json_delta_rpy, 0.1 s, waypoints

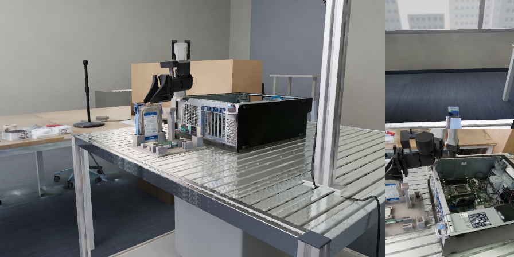R 496 -157 173, 52 -85 -11, -85 -52 -2, 46. Camera 1677 -135 283, -98 12 -18, 12 99 0

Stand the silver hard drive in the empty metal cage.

{"arm": {"position": {"x": -3.9, "y": 0.4, "z": -20.9}, "rotation": {"roll": -0.2, "pitch": 1.2, "yaw": 0.0}}}
